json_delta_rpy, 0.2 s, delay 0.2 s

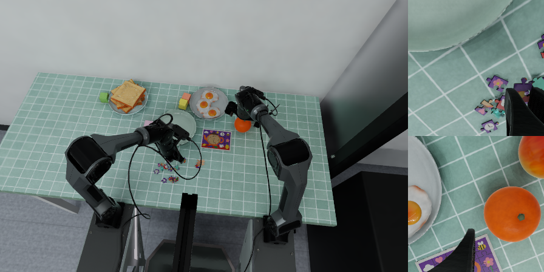R 404 -168 101, 23 -10 -97, -40 -92 0, 99. L 225 115 48, 1 -1 -100, -54 -84 0, 14. Camera -153 -37 979, 46 3 -89, 9 -100 2

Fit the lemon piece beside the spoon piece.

{"right": {"grip": 1.00}, "left": {"position": {"x": -2.4, "y": -38.8, "z": -2.3}, "rotation": {"roll": -0.2, "pitch": 0.2, "yaw": 9.3}, "grip": 0.13}}
